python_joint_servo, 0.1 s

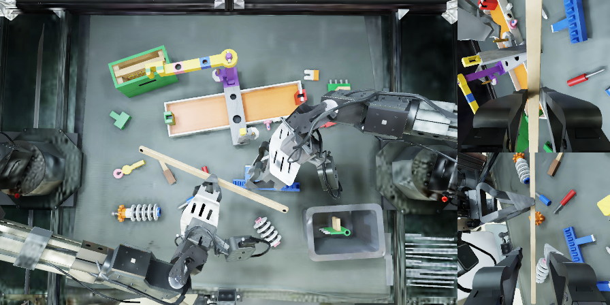R joints -19 -1 29 56 53 159, -16 -50 156, -54 49 -68, 65 -28 -71, 28. L joints -24 19 5 46 74 -19, -26 30 131, 65 -26 -71, -66 27 -70, 14. Camera -5 -7 717, 7 1 -100, 1 -100 0
right.servo_j([-0.330, -0.018, 0.497, 0.981, 0.925, 2.776])
right.gripper.move(0.028)
left.servo_j([-0.420, 0.333, 0.089, 0.811, 1.289, -0.340])
left.gripper.move(0.014)

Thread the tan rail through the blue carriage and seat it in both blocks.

right.servo_j([-0.319, -0.018, 0.497, 0.970, 0.910, 2.785])
right.gripper.move(0.027)
left.gripper.move(0.000)
